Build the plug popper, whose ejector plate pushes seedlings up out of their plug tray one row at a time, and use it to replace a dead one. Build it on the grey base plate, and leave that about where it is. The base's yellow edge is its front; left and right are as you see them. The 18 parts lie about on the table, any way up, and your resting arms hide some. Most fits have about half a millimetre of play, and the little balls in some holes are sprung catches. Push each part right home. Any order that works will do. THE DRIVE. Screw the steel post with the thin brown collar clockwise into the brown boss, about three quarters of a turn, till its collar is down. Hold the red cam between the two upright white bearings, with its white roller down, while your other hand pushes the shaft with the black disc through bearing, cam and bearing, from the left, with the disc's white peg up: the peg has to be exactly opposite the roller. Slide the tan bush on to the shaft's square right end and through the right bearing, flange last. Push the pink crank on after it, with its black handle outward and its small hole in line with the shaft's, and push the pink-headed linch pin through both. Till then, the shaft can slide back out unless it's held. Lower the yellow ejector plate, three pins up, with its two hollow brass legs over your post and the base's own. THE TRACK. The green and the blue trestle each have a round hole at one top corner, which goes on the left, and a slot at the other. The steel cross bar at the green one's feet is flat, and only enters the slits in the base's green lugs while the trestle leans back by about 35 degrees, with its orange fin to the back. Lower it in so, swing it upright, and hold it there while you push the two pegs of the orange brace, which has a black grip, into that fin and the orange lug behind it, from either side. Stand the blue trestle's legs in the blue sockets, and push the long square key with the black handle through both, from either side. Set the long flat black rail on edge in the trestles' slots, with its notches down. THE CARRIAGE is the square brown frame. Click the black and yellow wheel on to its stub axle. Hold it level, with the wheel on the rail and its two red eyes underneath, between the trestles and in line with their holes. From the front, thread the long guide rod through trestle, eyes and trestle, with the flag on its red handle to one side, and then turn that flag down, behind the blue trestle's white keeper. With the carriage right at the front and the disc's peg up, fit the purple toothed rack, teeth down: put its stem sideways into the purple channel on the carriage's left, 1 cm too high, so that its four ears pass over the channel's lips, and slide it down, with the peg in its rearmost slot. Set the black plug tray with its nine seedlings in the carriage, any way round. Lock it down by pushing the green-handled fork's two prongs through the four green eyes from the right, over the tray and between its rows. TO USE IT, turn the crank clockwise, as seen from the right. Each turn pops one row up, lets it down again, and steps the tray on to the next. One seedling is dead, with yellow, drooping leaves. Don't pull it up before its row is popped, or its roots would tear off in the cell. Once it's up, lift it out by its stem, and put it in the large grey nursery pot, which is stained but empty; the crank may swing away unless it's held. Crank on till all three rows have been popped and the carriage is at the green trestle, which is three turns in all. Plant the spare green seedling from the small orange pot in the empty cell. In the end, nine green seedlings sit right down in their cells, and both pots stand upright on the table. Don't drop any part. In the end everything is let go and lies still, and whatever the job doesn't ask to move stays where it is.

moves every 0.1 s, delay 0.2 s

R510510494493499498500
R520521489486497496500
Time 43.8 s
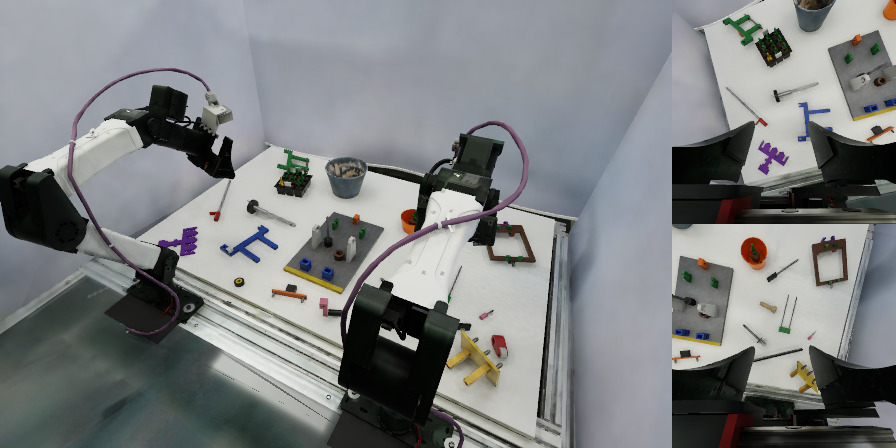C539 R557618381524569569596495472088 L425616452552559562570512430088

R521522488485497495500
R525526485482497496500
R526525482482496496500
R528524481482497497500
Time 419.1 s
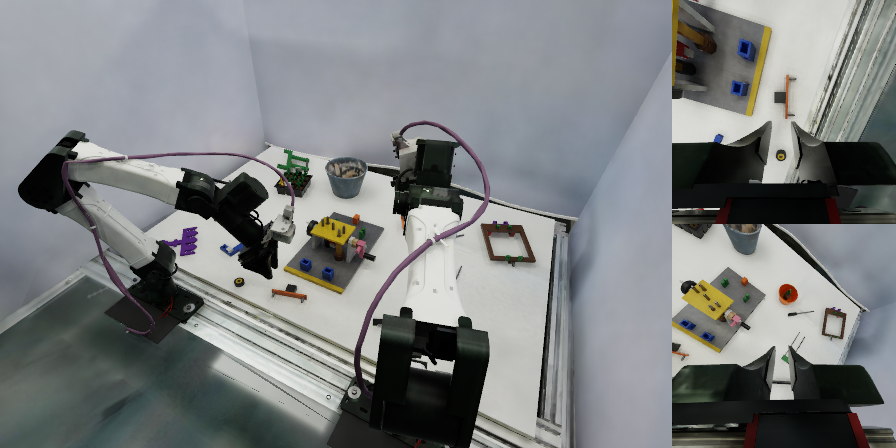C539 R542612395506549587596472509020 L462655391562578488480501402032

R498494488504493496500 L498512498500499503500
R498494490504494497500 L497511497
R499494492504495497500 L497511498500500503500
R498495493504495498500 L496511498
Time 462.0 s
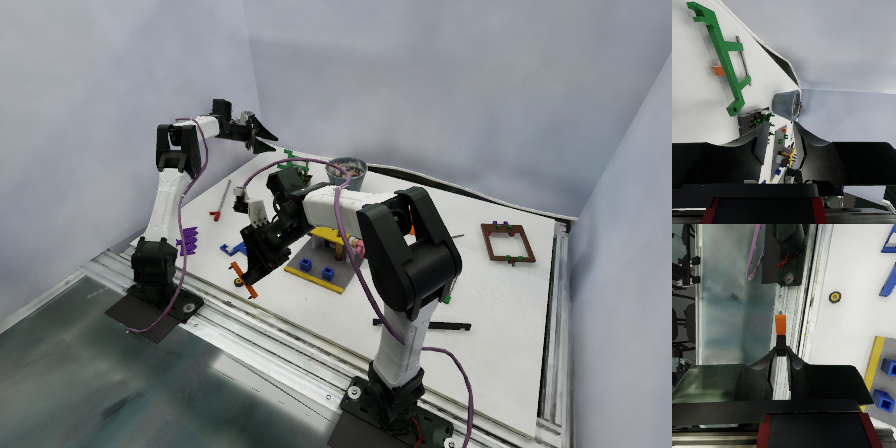C539 R451639372422562495530544585014 L446640533590531531534406496039

L487527500499503496500
L489520499501503496500
L491518499501503496500
L491519499501503496500
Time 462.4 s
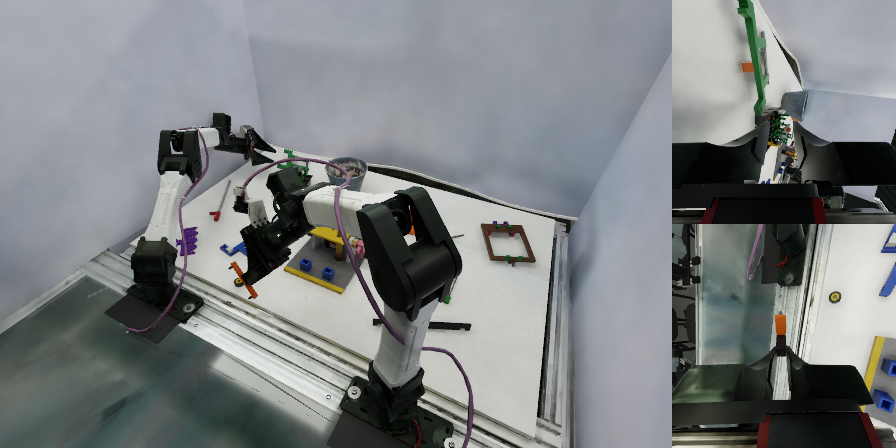C539 R451639372422562495530544585014 L443651533590532529533406502039

L491519499501503496500
L491518499501503496500
L491516499501503496500
L491514498501503496500
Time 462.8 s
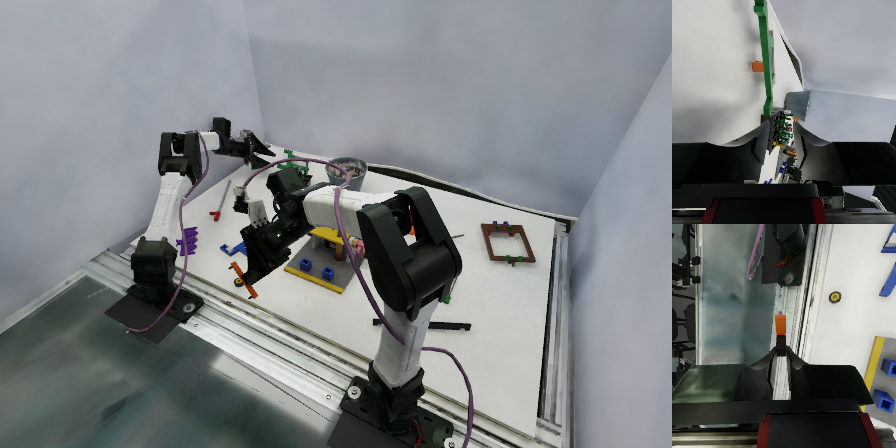C539 R451639372422562495530544585014 L442655533590532529532405503039

L491513498501503496500
L491509499501502497500
L491506500502501498500
L491505500
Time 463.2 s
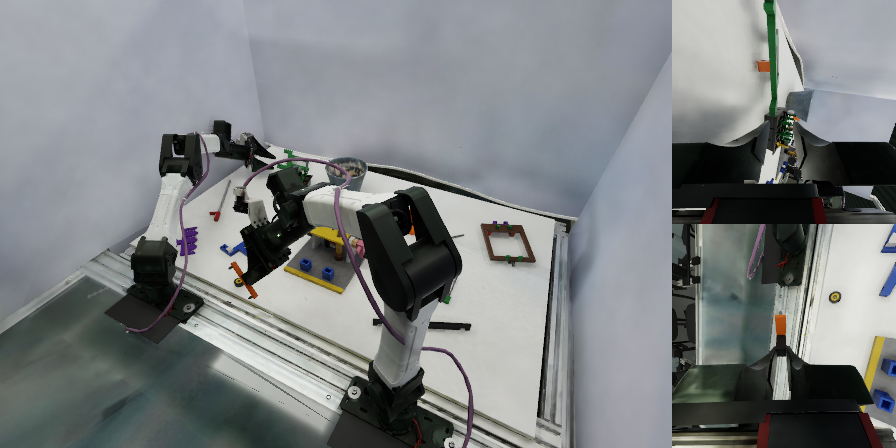C539 R451639372422562495530544585014 L442657533591532528532405504039

L491506500
L491503501502501498500
L492502502503501498500
L491502502503501498500
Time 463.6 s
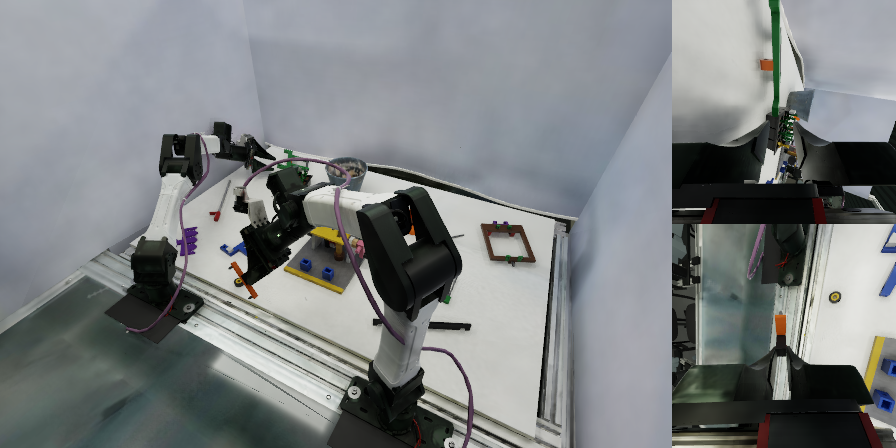C539 R451639372422562495530544585014 L442658532591532528532405505039

L492502502503501498500
L492502502503501498500
L491502502503501498500
L491502502503501498500
L491502502503501498500
L492502502503501498500
L491502502503501498500
L492502502503501498500
L492502502503501498500
L492502502503501498500
L492502502503501498500
L492502502503501498500
L492502501
L492502501
L492502501
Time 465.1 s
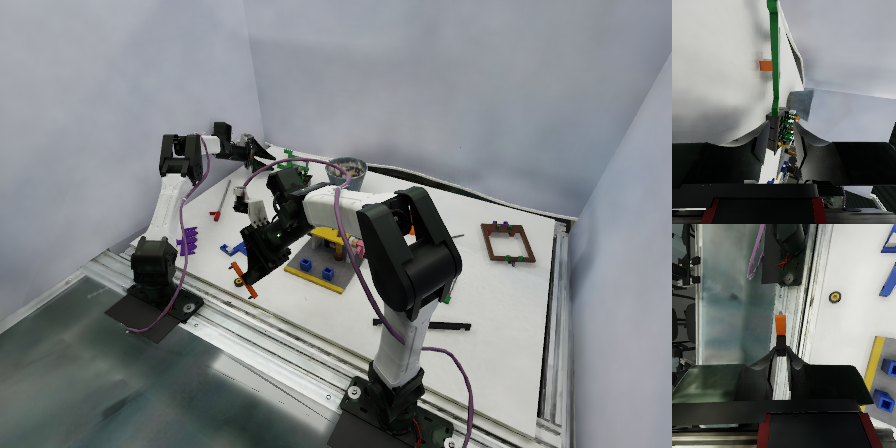C539 R451639372422562495530544585014 L442658533591531527531405503039

L491503501
L491503501
L497507504
L503511506500498500500
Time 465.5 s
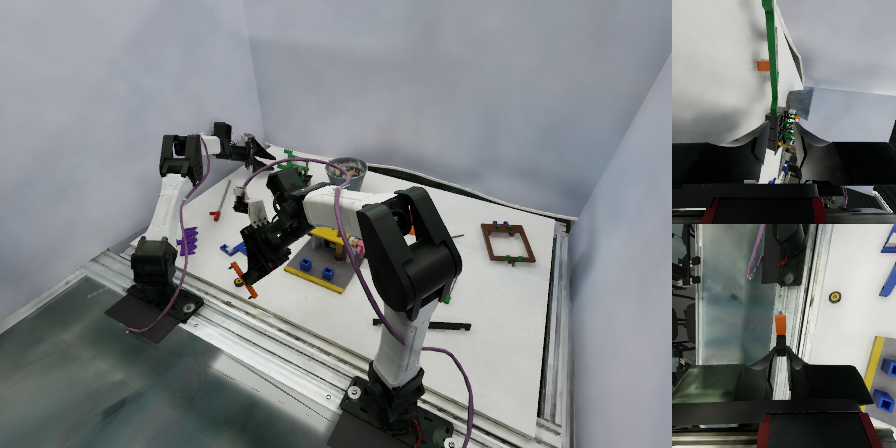C539 R451639372422562495530544585014 L443658532592530527530405502039

L507512507
L510512506
L512508505
L515505505
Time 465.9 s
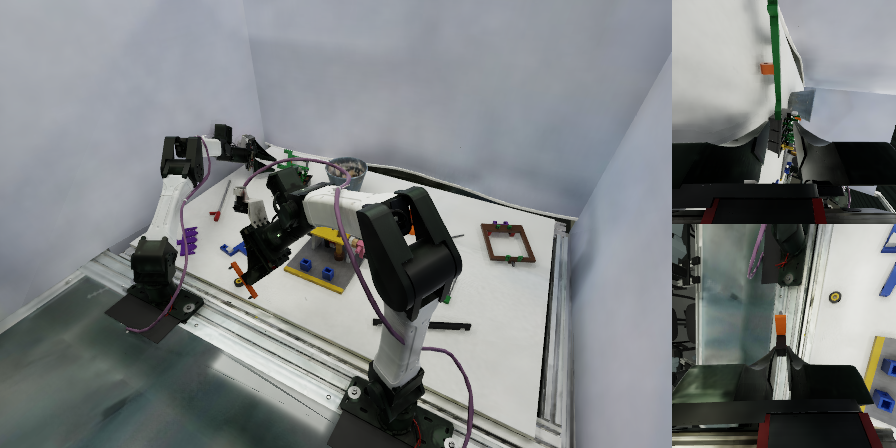C539 R451639372422562495530544585014 L443660533592529528530405501039

L515500505
L517498505
L518497506
L518497505
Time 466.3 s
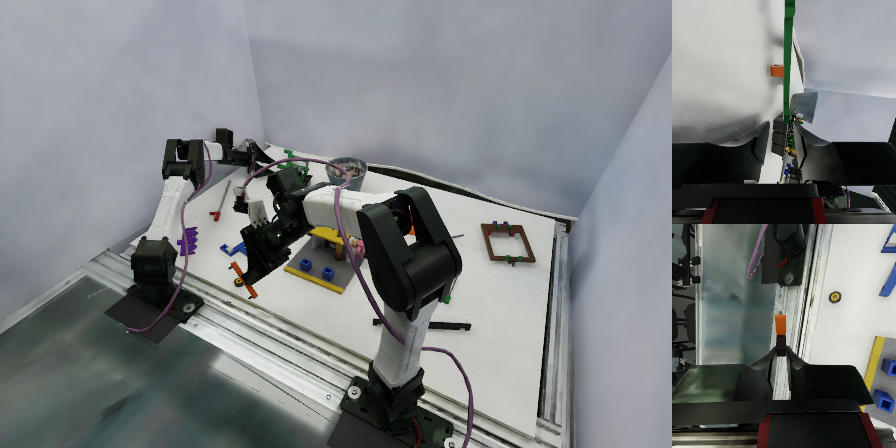C539 R451639372422562495530544585014 L443663534592529528529404503039

L520498505
L523499503
L523498503
L520497502
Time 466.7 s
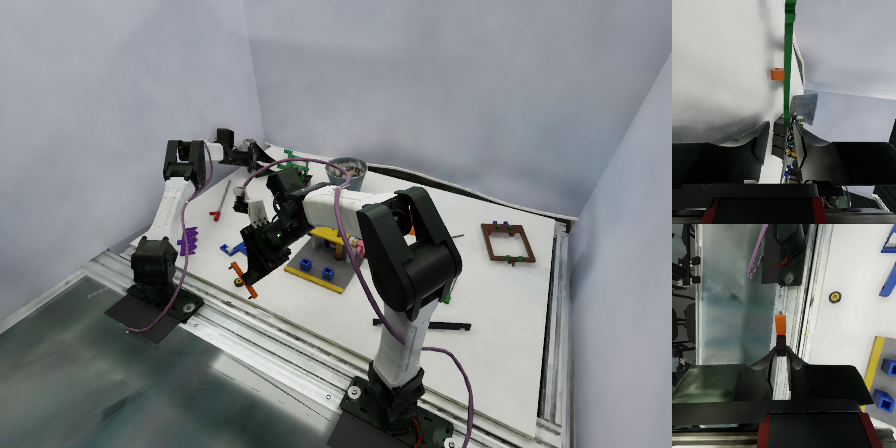C539 R451639372422562495530544585014 L444664535591529529529404503039

L517496502
L514495503
L514495503
L514496503
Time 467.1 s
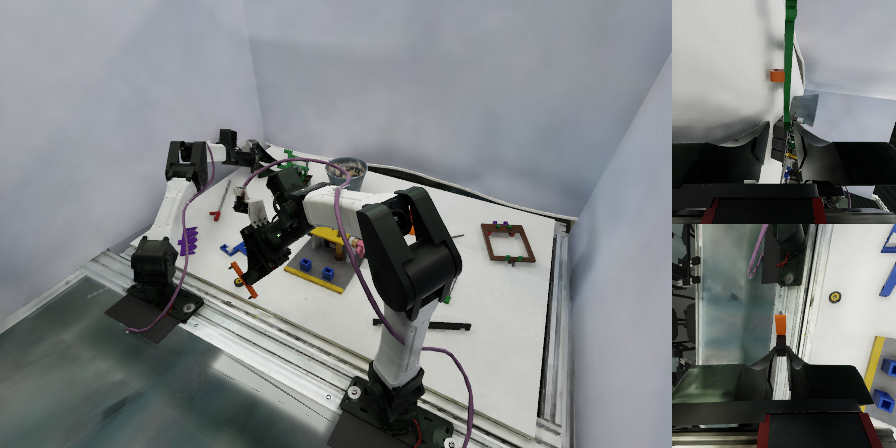C539 R451639372422562495530544585014 L446664535592529528529404503039

L514496502
L514497502
L514497502
L514497502
L514497502
L514496502
L513496502
L514496502
L514496502
L514496502
L514496502
L513496502
L514496502
L513496501
L511497501
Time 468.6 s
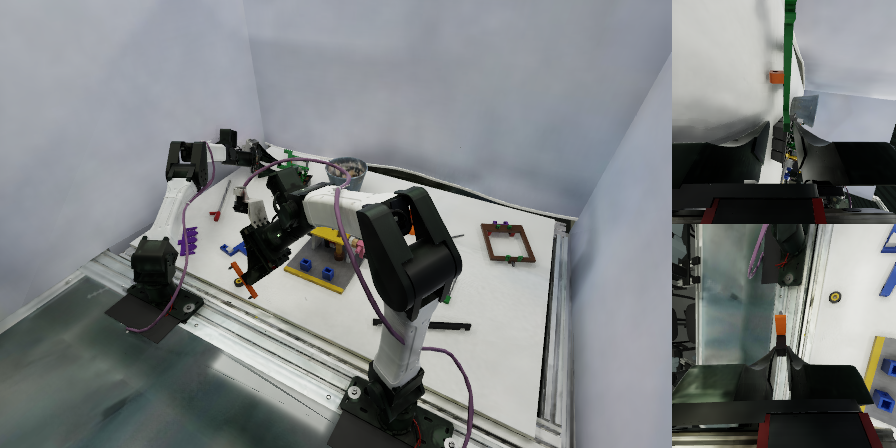C539 R451639372422562495530544585014 L446664535591529529529404503039

L509497501
L508497501
L508497501
L508497501
L508497501
L508497501
L506497500
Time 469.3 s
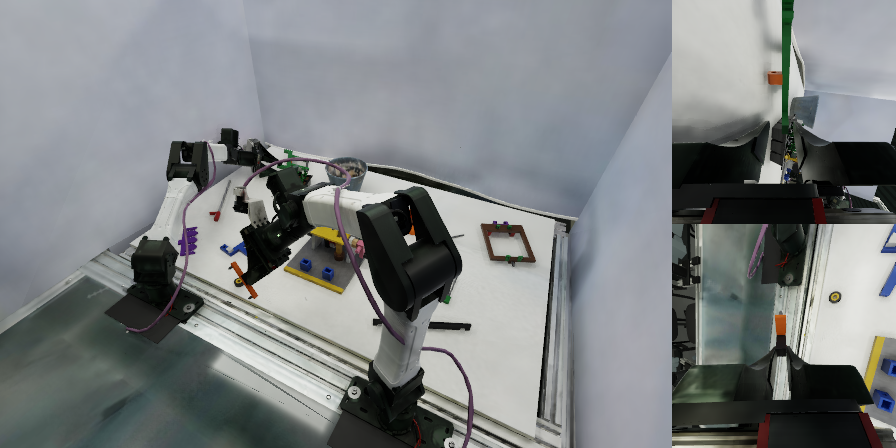C539 R451639372422562495530544585014 L447664536591529529530405503039

L503498500
hold
hold
hold
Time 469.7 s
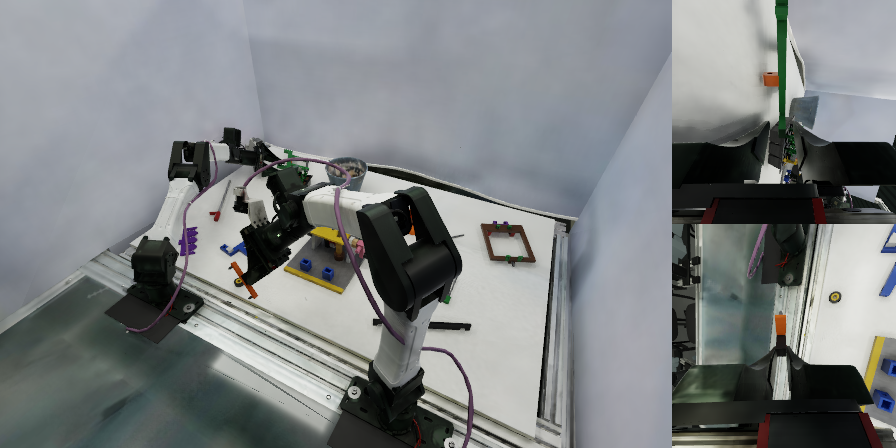C539 R451639372422562495530544585014 L450664535591530529530405502039

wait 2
L499499500500500500460
L499499500500500500460
L500499500500501500474
L500500500499500501490
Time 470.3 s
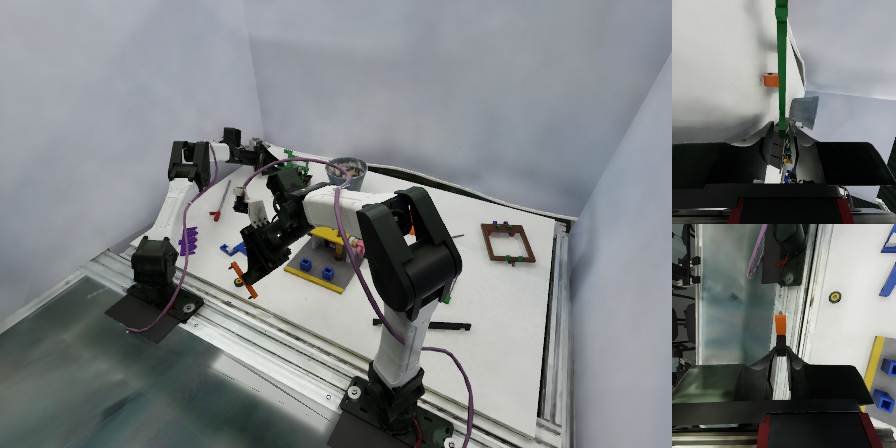C539 R451639372422562495530544585014 L450663536591529529530405502018

L500501499499500501490
L499501499499500500490
hold
L499502499
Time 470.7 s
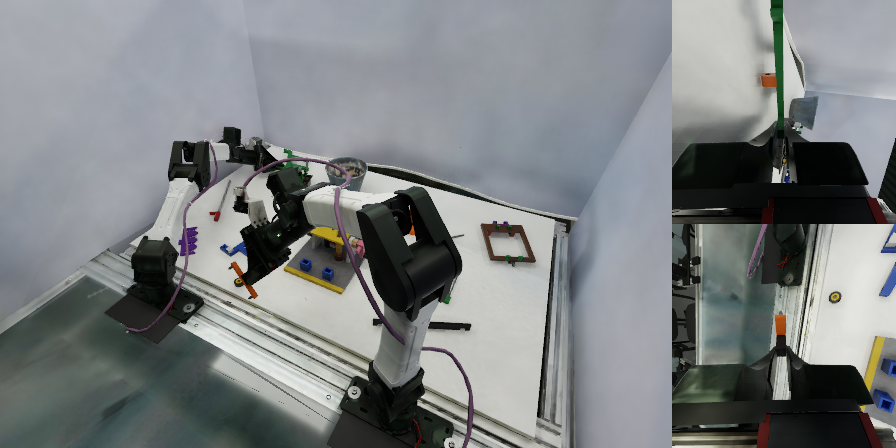C539 R451639372422562495530544585014 L450663536591529529530405502010

L499502499
L500501499
L500501499
L500501499
L499501499
L499501499
hold
L500501499
L500501499
L500501499
hold
L502485494499503500490
L504468489500505500490
L509449483503508499490
L515431479508511498490
L515433481508510497490
L519417479514512496490
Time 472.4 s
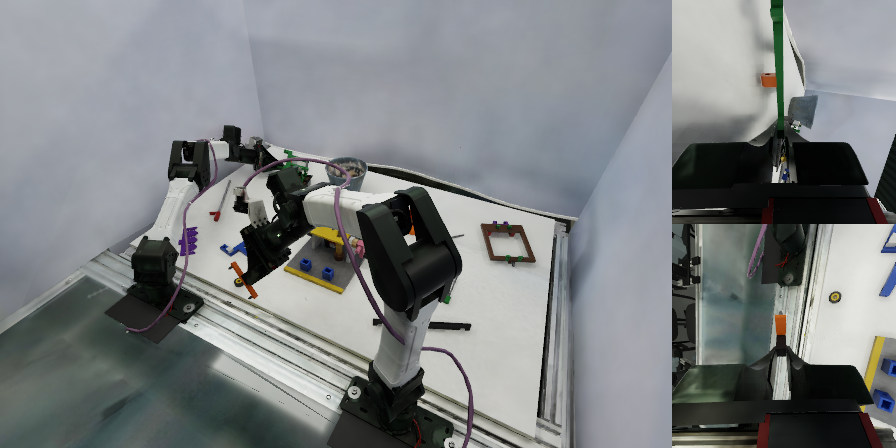C539 R451639372422562495530544585014 L450662535591531527531405504010

L514427484514511496491
L515418480516512496490
L511430484515510496490
L513422475515511496490
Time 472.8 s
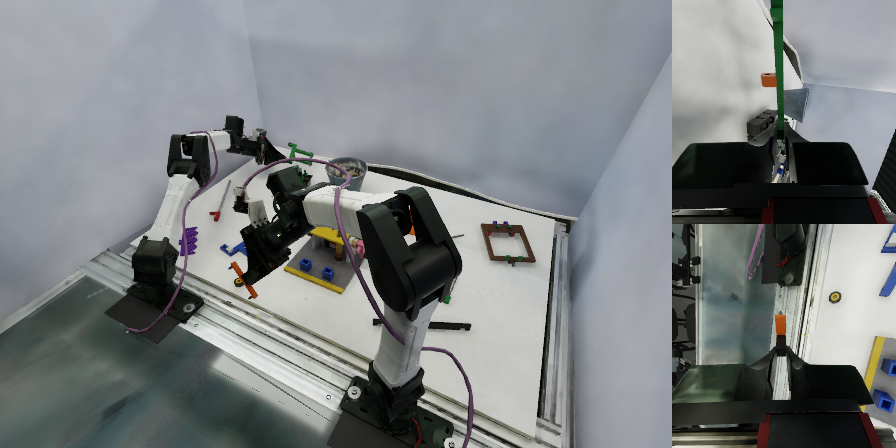C539 R451639372422562495530544585014 L454651531592531523532405500010

L511432478514509496490
L513422472516511496490
L514420464516512497491
L511435468513511497491
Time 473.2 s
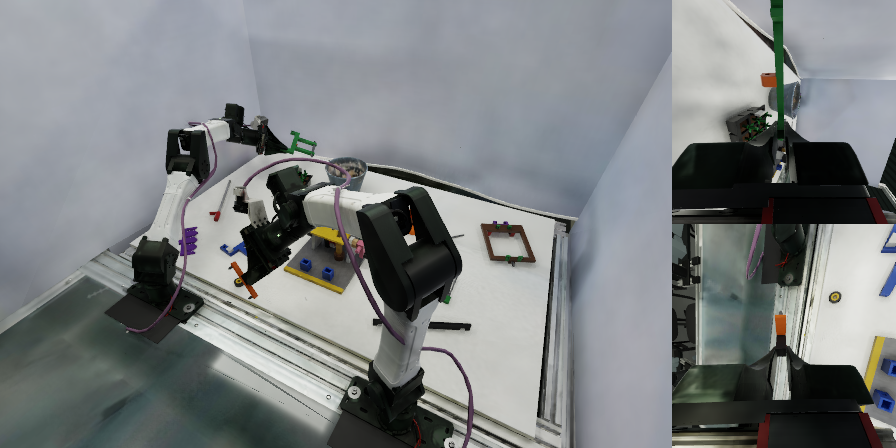C539 R451639372422562495530544585014 L456640528594529520531405491010

L511434462513512498490
L510432455514512498490
L509428448516513500490
L507437456514511499490
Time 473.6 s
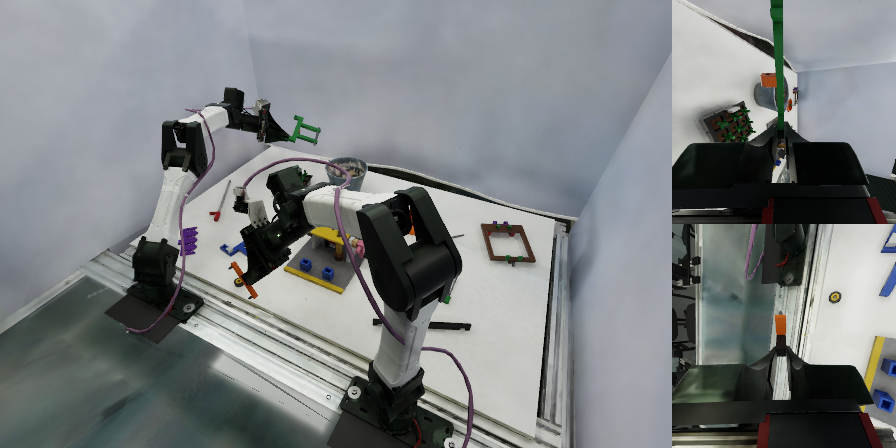C539 R451639372422562495530544585014 L460626522595527517530407480010

L506433452517511499490
L503437447518511500490
L500445442517511502490
L498447440518511503491
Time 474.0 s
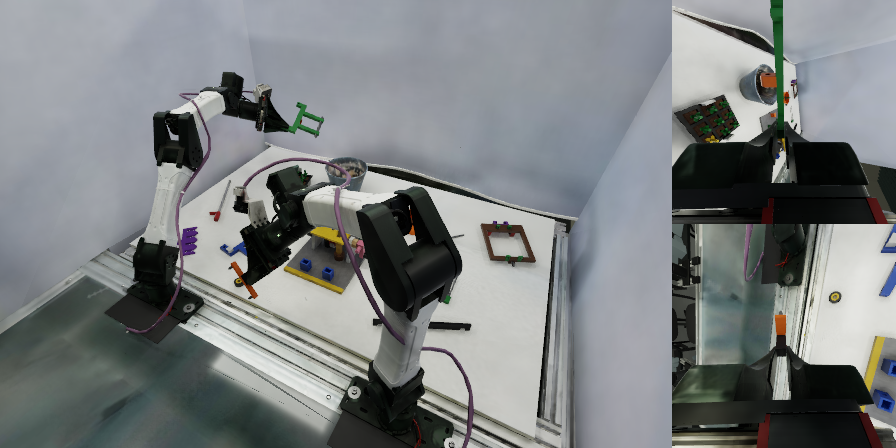C539 R451639372422562495530544585014 L462613512595528513531410469010

L497454445518510504490
L494467445516509505490
L491479445514508506490
L490486445512508506490
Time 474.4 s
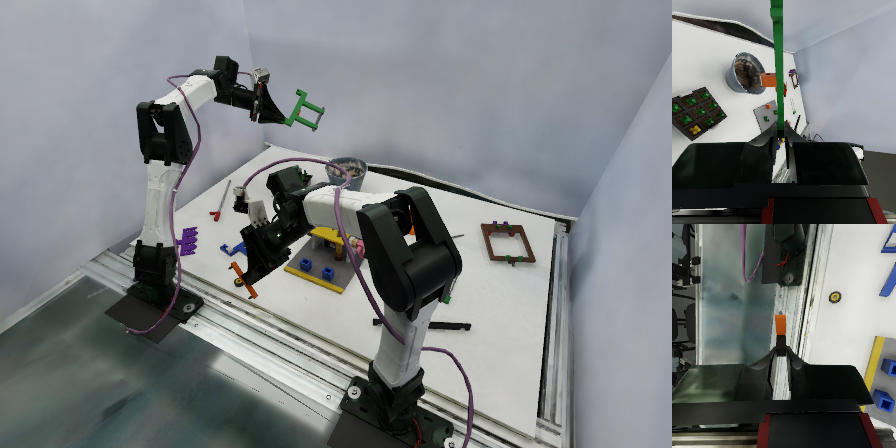C539 R451639372422562495530544585014 L461601497595530509531416454010

L488493446511508506490
L488498447511509506490
L488503450509509505491
L487512455506508505490
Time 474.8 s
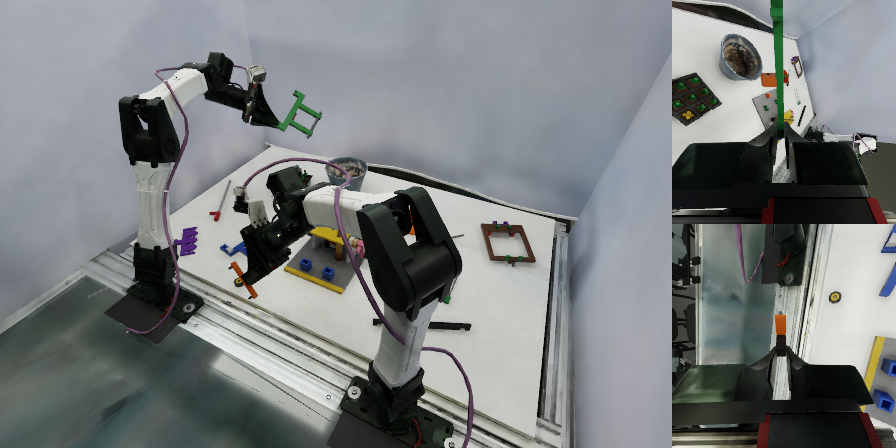C539 R451639372422562495530544585014 L458600484593536506534422447010

L487519460504508504490
L487522464503507503491
L489526469500507501490
L490528473499506500491
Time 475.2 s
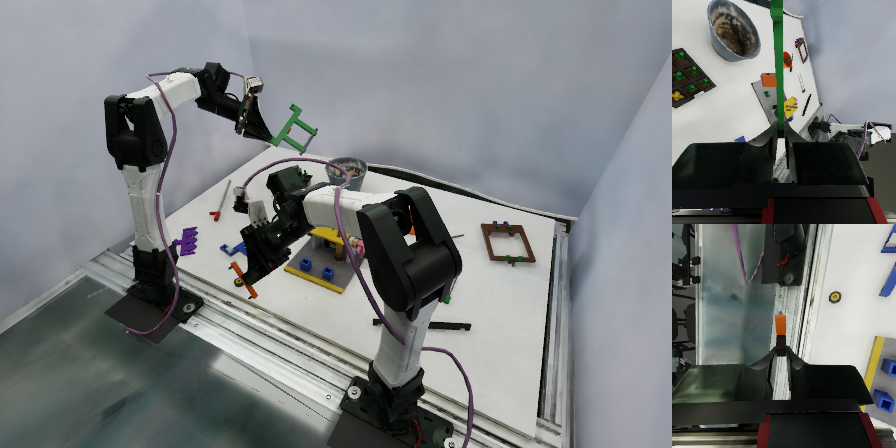C539 R451639372422562495530544585014 L454606472591542501535425444010

L492525476498506498491
L494527481496505496491
L496527486495504494490
L497529489494503492490
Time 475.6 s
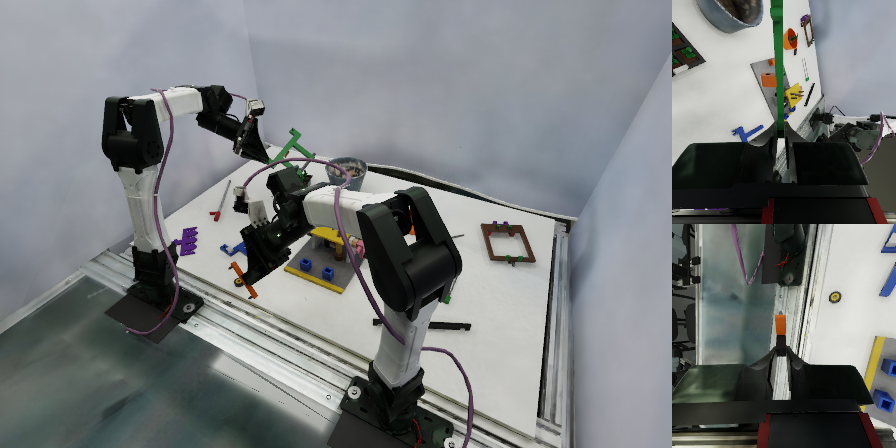C539 R451639372421562495530544585014 L452619465589546494536423447010

L498533491491502490490
L500536493488502489491
L501537495486501489490
L501537496484500488490
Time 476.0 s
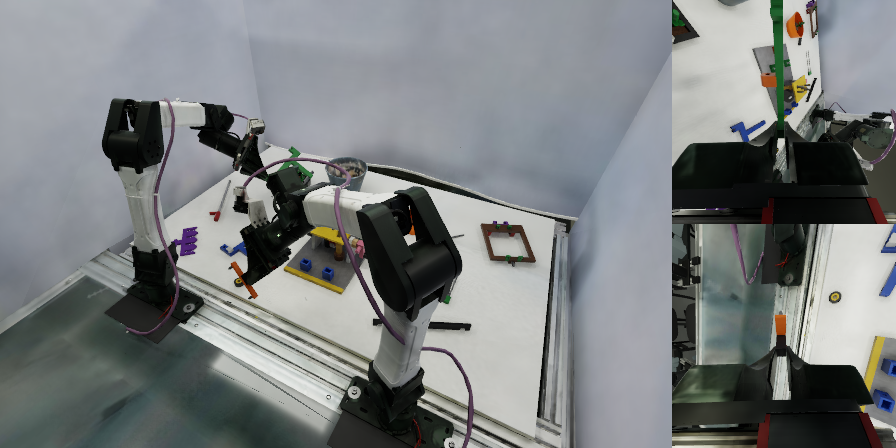C539 R451639372421562495530544585014 L450631461589545489536419454010

L502535495483499487490
L502530496483498486490
L501524495484497487490
L501516494486497489490
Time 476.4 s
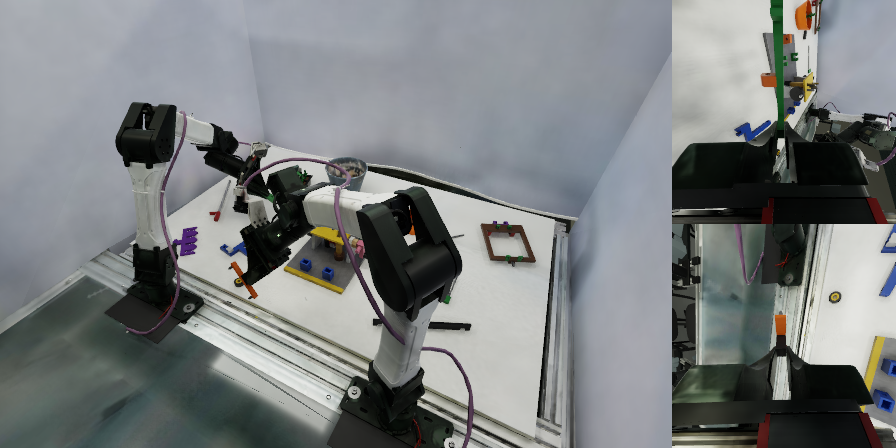C539 R451639372421562495530544585014 L450646461590541483534412467010

L501509494488497490490
L501505494489498490491
L501504494490498491490
L500502494490498491490
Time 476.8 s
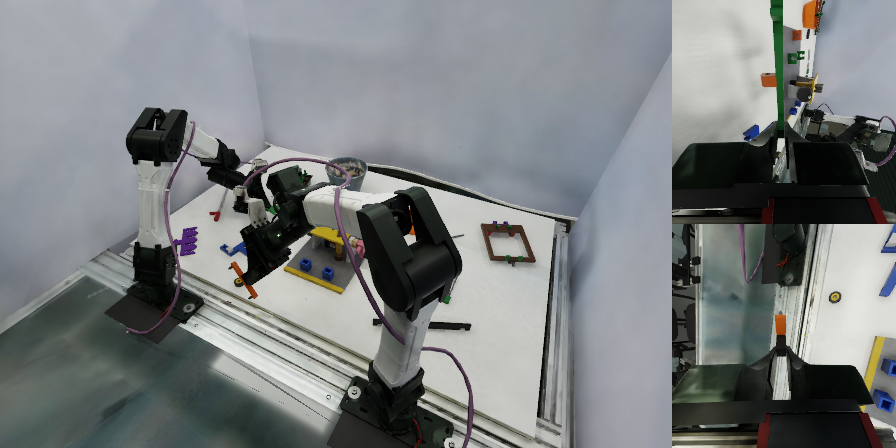C539 R451639372421562495530544585014 L450655460591536481532408478010

L499500494491498492491
L500498494491498492490
L500497494491498492490
L501495497493499493490
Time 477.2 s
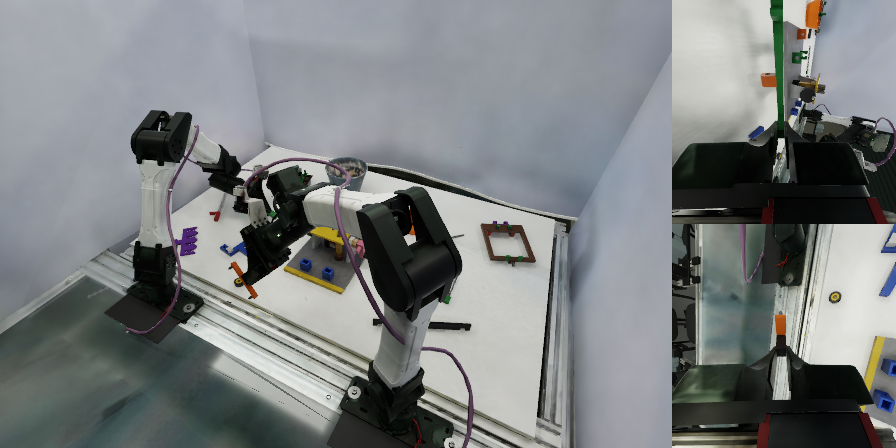C539 R451639372421562495530544585014 L450659460592535480532407483010

L501493499496499494491
L501491500497499494490
L501489501498499493491
L501489500497499493491
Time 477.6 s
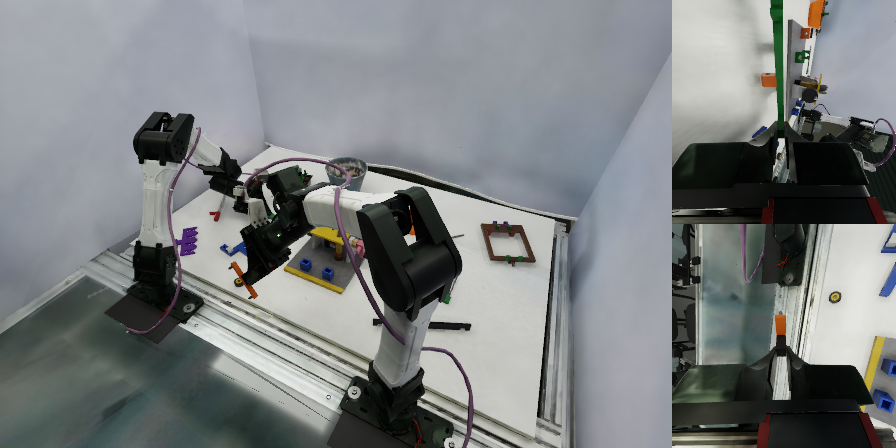C539 R451639372421562495530544585014 L449661459592535480532406485010

L501488500497499493491
L501488500497499493490
L501489500498499493491
L501489501498499493491
L501489501498499493490
L501488500497499493491
L501488500497499493490
L501489500497499493490
L501489500498499493490
L501489501498499493490
L501489500498499493490
L501488500497499493490
L501488500497499493490
L501488500497499493490
L501492501498499493491
L501495502499499492490
L501495502500499493490
L501497502500500493490
L501499502500500493490
L501499501499500493490
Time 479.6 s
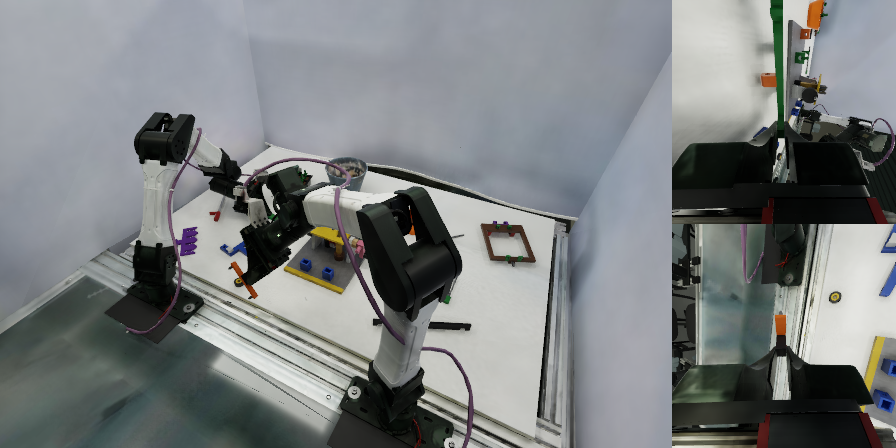C539 R451639372421562495530544585014 L449662459592533480531406486010

L500501501499499494491
L499502500499499495490
L499502500499499496490
L499501499498499497491
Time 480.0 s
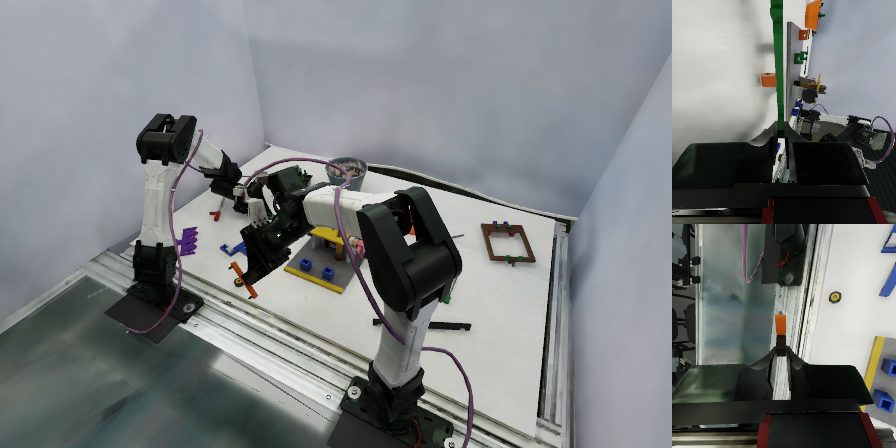C539 R451639372421562495530544585014 L450663460593531480528405485010

L499500498498500497491
L499500498498500497490
L499500498498500498490
hold
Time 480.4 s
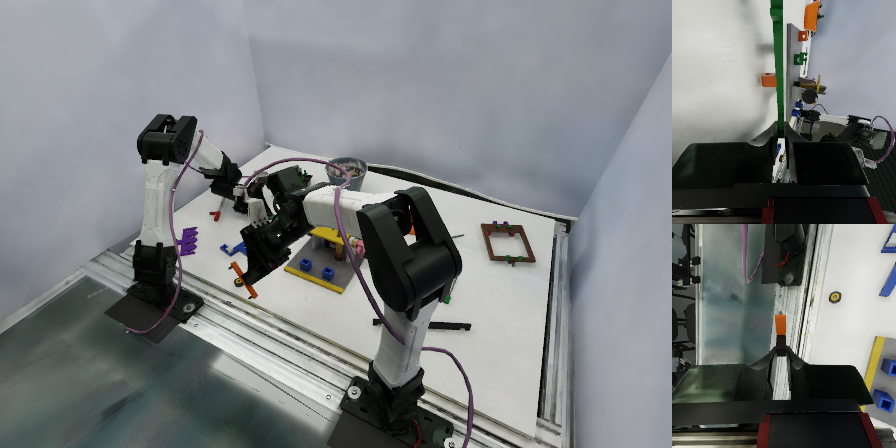C539 R451639372421562495530544585014 L450663460593529480527405486010

hold
hold
hold
hold
hold
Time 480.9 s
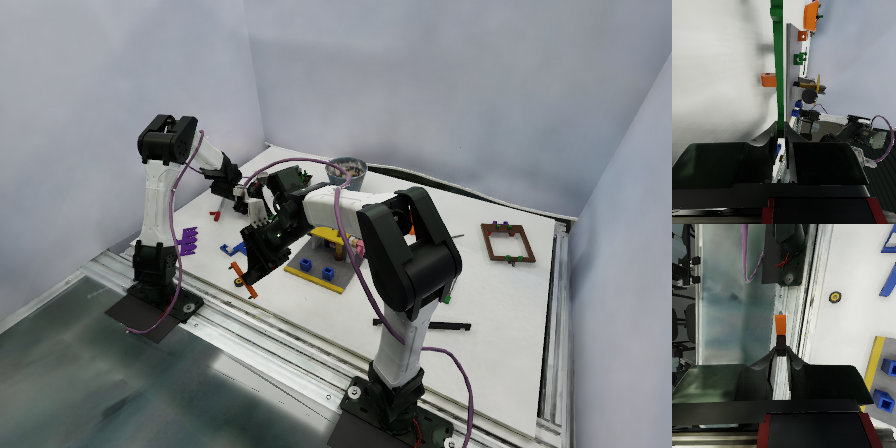C539 R451639372421562495530544585014 L450663460594529480526405485010

hold
hold
hold
L499499499499499499520
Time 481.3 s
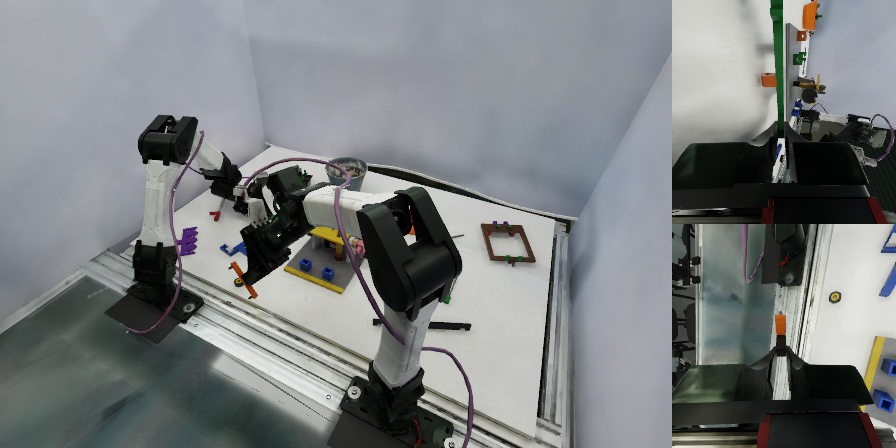C539 R451639372421562495530544585014 L450663460594528480525404485010

L500499499499500500520
L500499499500500500518
hold
hold
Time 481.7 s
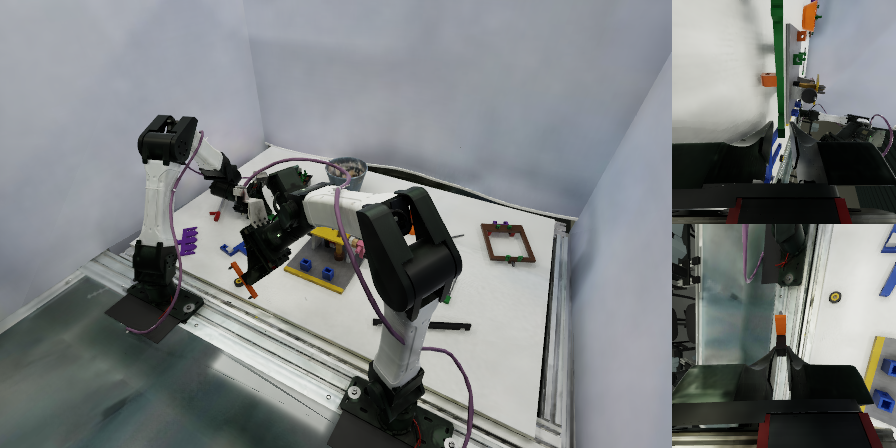C539 R451639372421562495530544585014 L449663460594528480525404486028

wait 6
L493496498497501501500
L486493496495502502500
L480489502492502504500
L476488508490500507500
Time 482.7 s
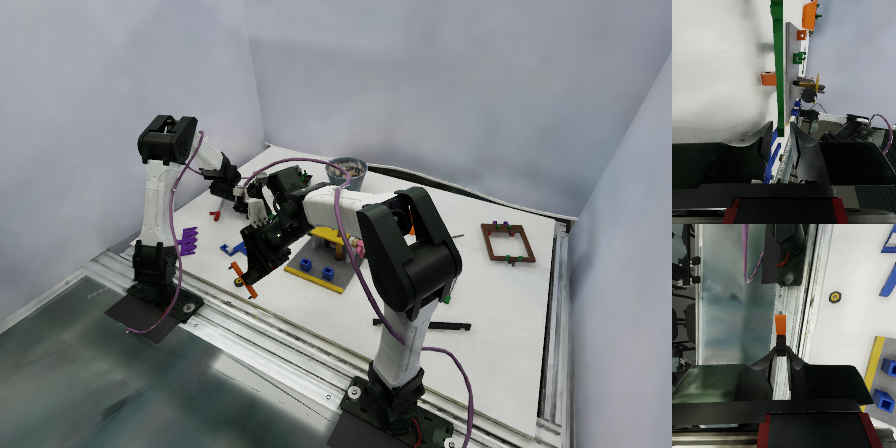C539 R451639372421562495530544585014 L449663460594528479525404486029

L481475505488501512519
L487463500488502516519
L494457493487503520514
L498453489487502524500
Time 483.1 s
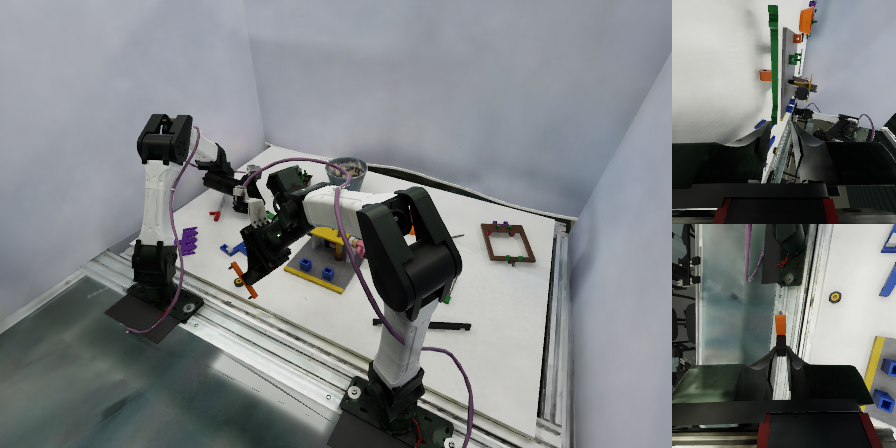C539 R451639372421562495530544585014 L444657464593529479528404492040

L500456485486500526500
L502462483486500528500
L502473483485498529500
L501481485484496530500
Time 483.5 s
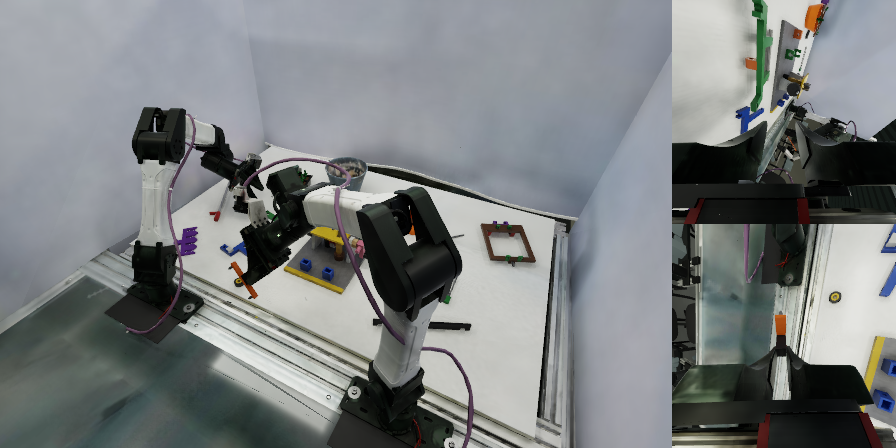C539 R451639372421562495530544585014 L443646464587542475544410501048

L499486486485493530500
L499486487487492531500
L499486489489490530500
L499486491491489530500
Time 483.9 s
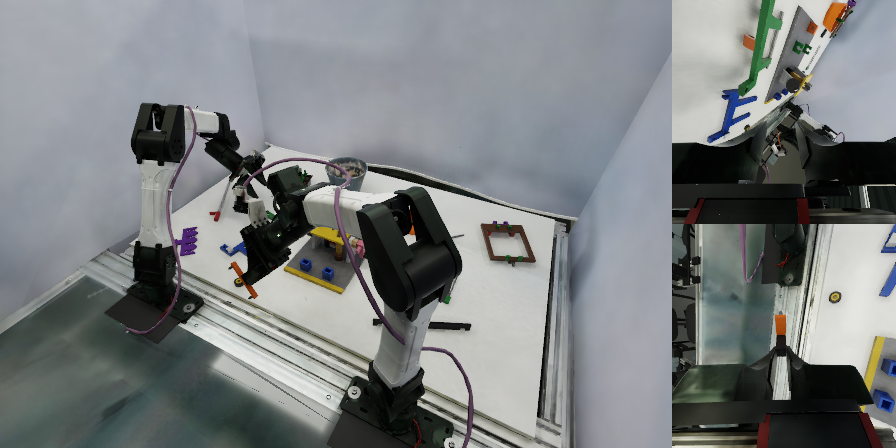C539 R451639372421562495530544585014 L445641461576557469563424514048

L498489492492487530500
L497491493493486530500
L497492495495485530500
L497493497496484530500
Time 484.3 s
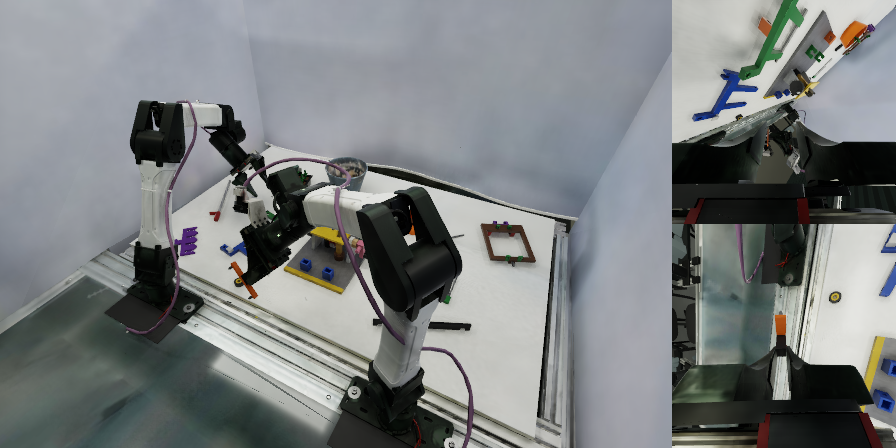C539 R451639372421562495530544585014 L447639459564571469577442527048

L497494500498482529500
L496495501500481528500
L496496504502479527500
L496497506504479527500
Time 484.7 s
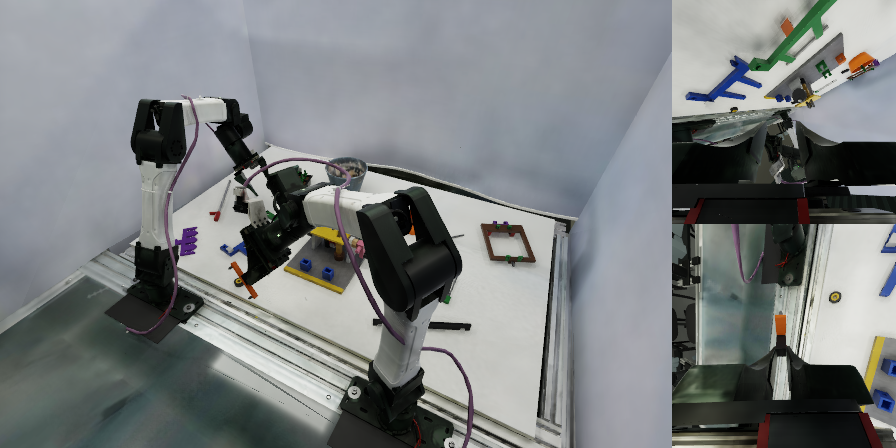C539 R451639372421562495530544585014 L448639458549582471584463540048

L496498509506478526500
L495500511507477525500
L494502511508476525500
L492503511509475524500
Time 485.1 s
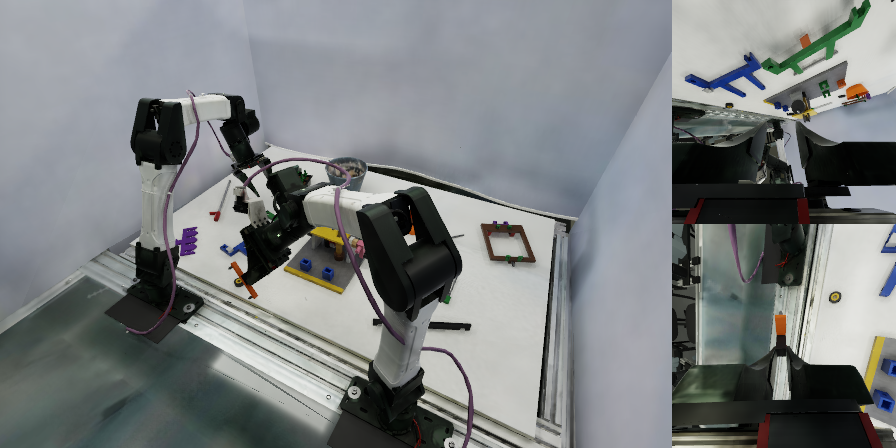C539 R451639372421562495530544585014 L448640458535591476582482554048

L492504512510475523500
L492505513511474522500
L491507514513474521500
L490508515514474521500
